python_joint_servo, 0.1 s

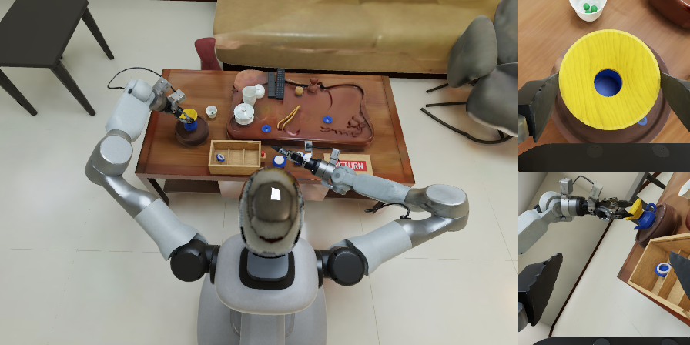R joints -130 -27 72 115 140 6 -38, 467 -21 209, 41 91 4, 48 -18 -86, 85. L joints 114 47 -58 -58 -86 24 53, 667 370 140, 36 -36 -86, -71 -70 -1, 80. Camera -157 22 1176, 47 1 -88, 4 -100 1
right.servo_j([-2.265, -0.475, 1.251, 2.002, 2.442, 0.104, -0.658])
right.gripper.move(0.085)
left.servo_j([1.986, 0.819, -1.012, -1.012, -1.508, 0.425, 0.925])
left.gripper.move(0.080)

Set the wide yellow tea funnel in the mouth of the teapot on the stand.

left.servo_j([1.995, 0.819, -1.007, -1.011, -1.511, 0.419, 0.921])
left.gripper.move(0.074)
